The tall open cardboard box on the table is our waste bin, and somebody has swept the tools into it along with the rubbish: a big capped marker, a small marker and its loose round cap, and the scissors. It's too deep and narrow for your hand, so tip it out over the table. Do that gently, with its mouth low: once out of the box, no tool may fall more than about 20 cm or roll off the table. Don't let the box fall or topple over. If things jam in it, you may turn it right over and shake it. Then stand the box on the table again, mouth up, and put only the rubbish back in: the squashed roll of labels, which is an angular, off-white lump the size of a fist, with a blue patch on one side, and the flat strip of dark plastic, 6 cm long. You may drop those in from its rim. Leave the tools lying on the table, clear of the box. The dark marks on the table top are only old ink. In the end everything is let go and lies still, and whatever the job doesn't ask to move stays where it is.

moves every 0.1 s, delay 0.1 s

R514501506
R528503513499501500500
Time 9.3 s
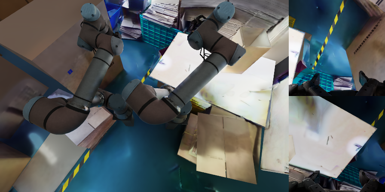C565 R578647415504587549400501506088 L438653426505589546400501507087

R552505523499502500492
R570506532499503499492
R587508539498503499486
R597509543498504499486
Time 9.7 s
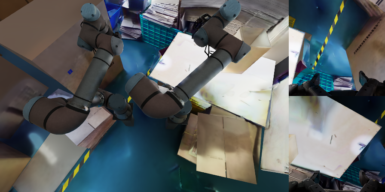C565 R591649421505588548400502507082 L438653426505589546400501507087

R604510546498504499486
R607510547498504499488
R609511548498504499487
R610511548498504499488
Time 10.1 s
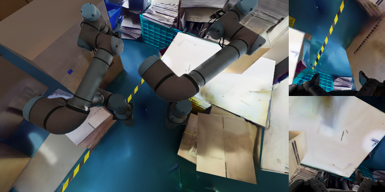C565 R615651431507589546401502510069 L438653426505589546400501507087

R610511549497504499487
R611512549497504499489
R611512549497505499487
R611512549498505499489
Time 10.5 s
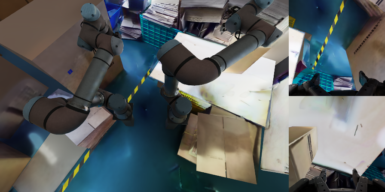C565 R642653443509590544401503514058 L438653426505589546400501507087

R604511546498504499486
R598511543498504499487
R584509537498503499492
R571508531498503500493
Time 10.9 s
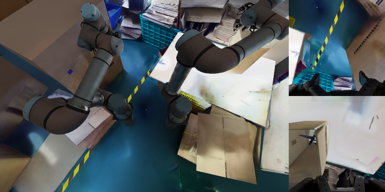C565 R666656453511590542402504517046 L438653426505589546400501507087

R550506521
R532504513
R518503507
R509502503
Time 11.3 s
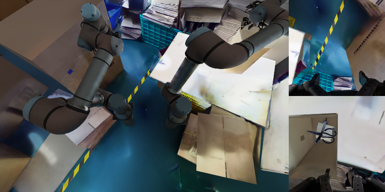C565 R678657458512591541402504519044 L438653426505589546400501507087

R504501501
hold
R498500499
R496499499
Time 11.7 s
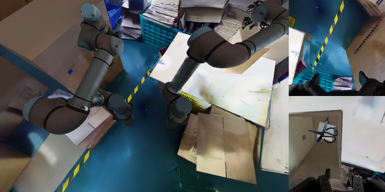C565 R680657459512591540402504519044 L438653426505589546400501507087

R496499499
R496499499
R497499499
hold
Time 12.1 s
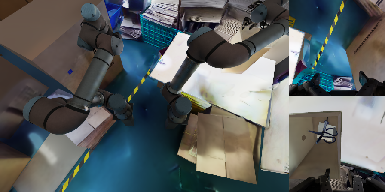C565 R679657458512591540402504519044 L438653426505589546400501507087

hold
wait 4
R502513501
R503527501
R503543501
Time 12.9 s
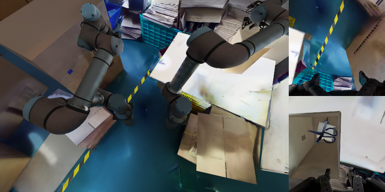C565 R679658459512591541402505519044 L438653426505589546400501507087

R503555501500499500500
R502556500
R501555500
R501541499500500500460
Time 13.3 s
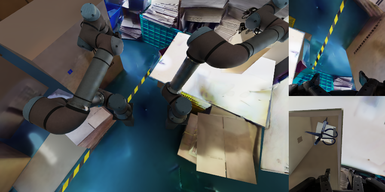C565 R679670459512591541402505518044 L438653426505589546400501507087

R501528499500500500460
R501516499500500500460
R501509499
R501505499500500500469
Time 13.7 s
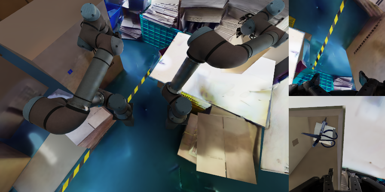C565 R679676459512590541402505518015 L438653426505589546400501507087

R501503499500500501485
R501502499
R501502499
R500502499
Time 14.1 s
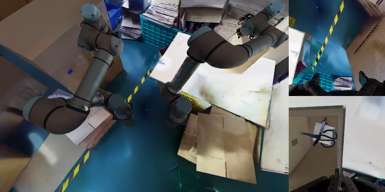C565 R679677459512590541402505518004 L438653426505589546400501507087

R500502499
R500502499
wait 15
R499487499
R497472498
R480451496501501510497
R464431495503501518497
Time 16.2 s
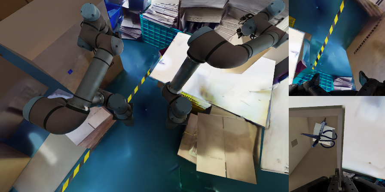C565 R679675459510591540402503518003 L438653426505589546400501507087

R444426492506501530497
R429428488508501539497
R421443484509501545497
R417455482510502549497
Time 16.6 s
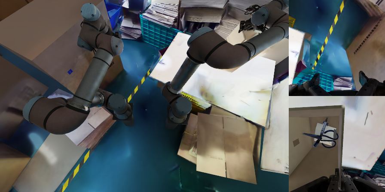C565 R666659456487589545404477518003 L438653426505589546400501507087

R421475479510502551497
R425490478510502551497
R435511476510502552497
R442528474510502552497
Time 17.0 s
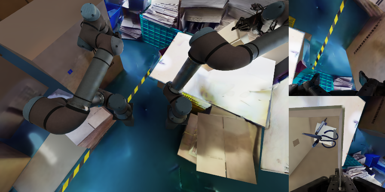C565 R647655451453571551423438515003 L438653426505589546400501507087

R454549473511502552497
R464565473511502552497
R476578474510503549497
R486586476509503546497
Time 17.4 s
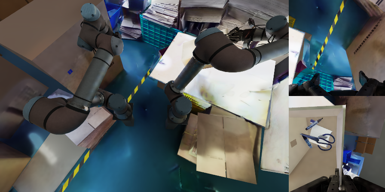C565 R636669445428540557457410509004 L438653426505589546400501507087

R494582480508502539497
R499577483507502533497
R502566486505501526497
R504557489504501521497
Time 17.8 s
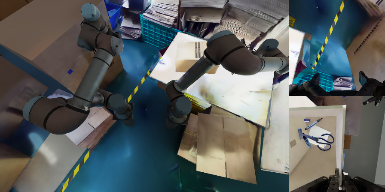C565 R635689440421512560487401503004 L438653426505589546400501507087

R505545491503501517497
R505536492503500515496
R505524494503500513497
R506515495502500512496
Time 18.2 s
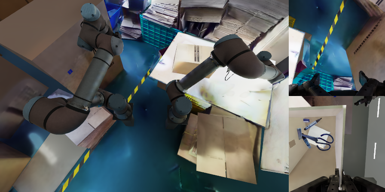C565 R636700438420499561501400500004 L438653426505589546400501507087

R506508496502500510496
R506504496502500509496
R507502496502500508496
R507501496502500508496
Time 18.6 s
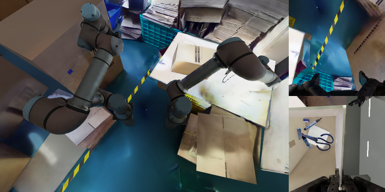C565 R637702436421491561510401498004 L438653426505589546400501507087

R508500497502500507496
R509499497501500507496
R510499498501500507496
R511498498501500507496
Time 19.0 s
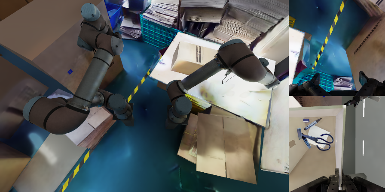C565 R639703436422485561516401497004 L438653426505589546400501507087

R511498498501500507496
R512498498502499508496
R512499498502499508496
R512499498502499508496
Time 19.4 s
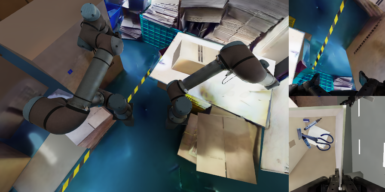C565 R642703435423480560522403496004 L438653426505589546400501507087

R512499498502500508496
R513499498502500508496
R514500497502500509496
R515500497502500509496
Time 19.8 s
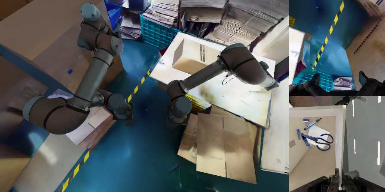C565 R645703434424474560528404494004 L438653426505589546400501507087

R516501497502500510496
R517501497502500511496
R517501497502500512496
R518501497502499512496
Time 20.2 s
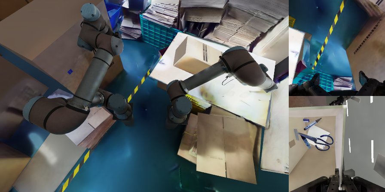C565 R649704434427466560537407492004 L438653426505589546400501507087

R517498497502499512496
R516494497503499512496
R515487497503500512496
R513482497503500512496
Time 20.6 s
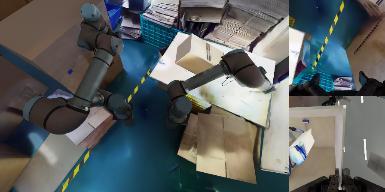C565 R653703433431458559546412490004 L438653426505589546400501507087

R512478498503500512496
R511475498503500512496
R511474498502500512496
R510474499502500512496
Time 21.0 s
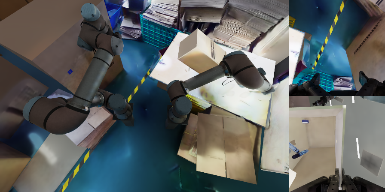C565 R656698432436450558554417488004 L438653426505589546400501507087

R510475499502500512496
R509476499503499512496
R509478499503499511496
R508480499502499510496
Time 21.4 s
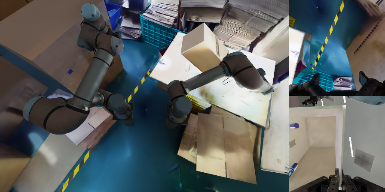C565 R658693431441442557562423486004 L438653426505589546400501507087

R506485500502500507496
R504489500501500504497
R502493501
R500496501
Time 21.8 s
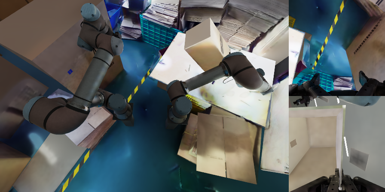C565 R660690431445438556567427485004 L438653426505589546400501507087

R500497501
R499498501
R499498501
hold
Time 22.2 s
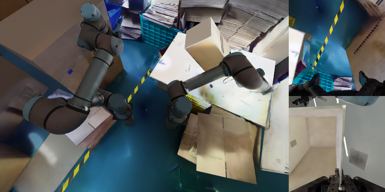C565 R660690431445438556567427485004 L438653426505589546400501507087

hold
hold
hold
hold
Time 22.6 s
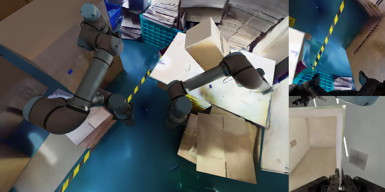C565 R659689431445438556567427485004 L438653426505589546400501507087

R488496505499500493497
R476492509498500486497
R451490518495500473497
R431488525492500463497
R414492532491500456497
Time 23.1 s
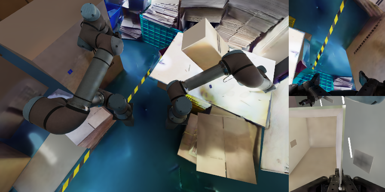C565 R652687434436448557556418488004 L438653426505589546400501507087

R403497536490500452497
R403493538490500452497
R405489538491501454497
R412469536492501458497
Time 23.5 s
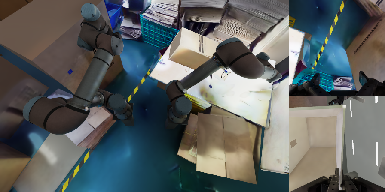C565 R629685443421483559519402497004 L438653426505589546400501507087

R418451534493501461497
R422437532493501463497
R423429532493501464497
R424429532493501465497
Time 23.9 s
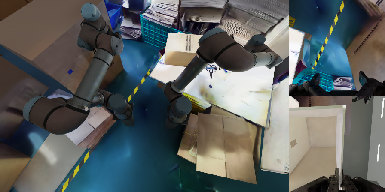C565 R609674451421513559486401504004 L438653426505589546400501507087

R425430532494501465497
R426436532494501465497
R426440533494501464497
R423447535493501460497
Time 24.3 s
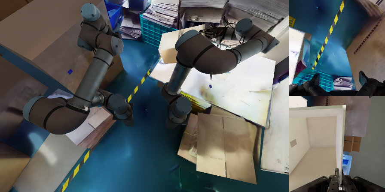C565 R591658459428540557458410510004 L438653426505589546400501507087

R420453537492501456497
R420467540491501451497
R421479542491501447497
R430500542491502445497
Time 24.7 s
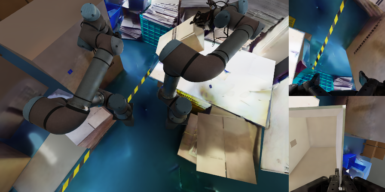C565 R572649468448569551427433516004 L438653426505589546400501507087

R437518540492502444497
R451541536492502446497
R462559531492501447497
R476565522494501458497
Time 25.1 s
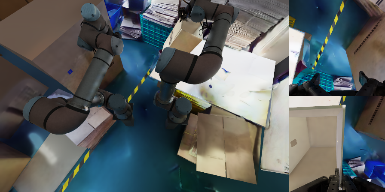C565 R558655477485589544406474521004 L438653426505589546400501507087

R486566515496500468497
R492557508497500480497
R496547504498500489497
R498532502499500494497
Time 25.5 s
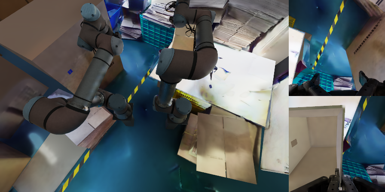C565 R554669481508591541402500521004 L438653426505589546400501507087

R499521501
R500513501
R500508501
R500505501
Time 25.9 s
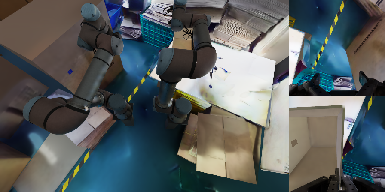C565 R554673481511591541402502521004 L438653426505589546400501507087

R500504500
R500502500
hold
hold
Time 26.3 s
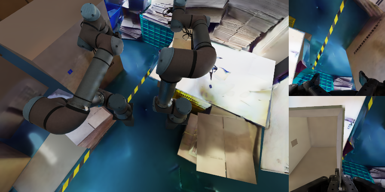C565 R554675481511591540402502521004 L438653426505589546400501507087

R500499500500500500536
R500499500500500500536
R500498500500500500536
R500498500500500500536
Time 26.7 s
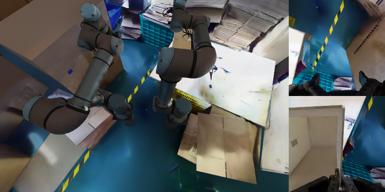C565 R554675481511591540402502521015 L438653426505589546400501507087

R500498500500500500524
R500497500500500500509
R500482500
R500468500
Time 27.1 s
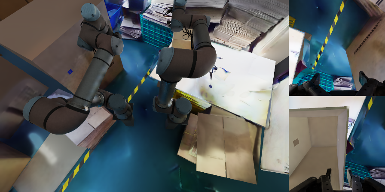C565 R554674481511591540402502521039 L438653426505589546400501507087

R511447497500501501500
R521432493499503501500
R548444484498506502512
R572460475497509502512
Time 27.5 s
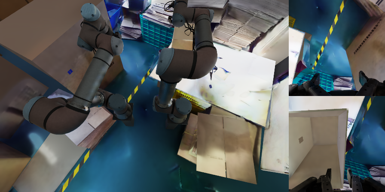C565 R557661480511591540403502523039 L438653426505589546400501507087

R591478468496511503521
R604490464495513503521
R610497462495513504521
R613501461495514504518
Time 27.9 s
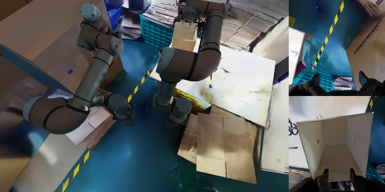C565 R579656472512593535405501532058 L438653426505589546400501507087

R614505461495514504520
R615507461495514504518
R614515462494514504521
R613523463494515504519
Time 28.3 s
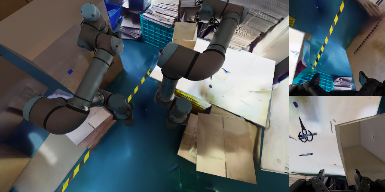C565 R606657463513595530409499542076 L438653426505589546400501507087

R610535465494515504512
R608545467494515504509
R604555469494514504500
R601563471494514503500
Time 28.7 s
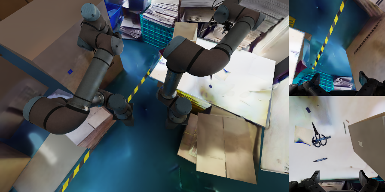C565 R632665455513596523415499553088 L438653426505589546400501507087

R598569472494514504500
R596572473494514504500
R595574474495514504500
R595575474495514504500
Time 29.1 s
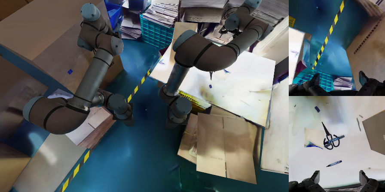C565 R656681448512598517422499563088 L438653426505589546400501507087

R593572475495514503500
R590569476495514503500
R576559479495512503500
R562549482496509502500
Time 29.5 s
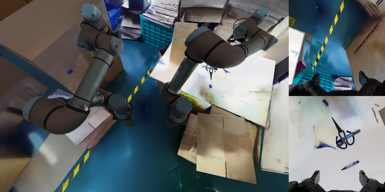C565 R677698442511599512430499571088 L438653426505589546400501507087

R542534488497506501500
R526521492499504501500
R515512496
R508506498
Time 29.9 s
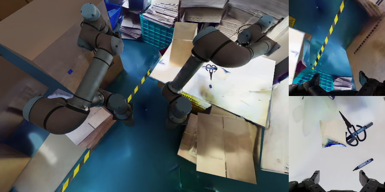C565 R687705439510599509434500575088 L438653426505589546400501507087

R504504499
R502502499
R501502499
hold
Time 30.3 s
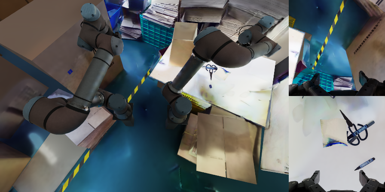C565 R688706439510599509434500575088 L438653426505589546400501507087

hold
hold
hold
hold
hold
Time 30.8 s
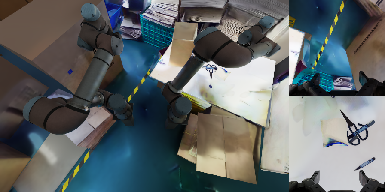C565 R688707439510599509434500575088 L438653426505589546400501507087

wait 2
R496510491503498505500
R492522482507497511500
R485542465514494522500
R479558451519492530500
R476569442523491536500
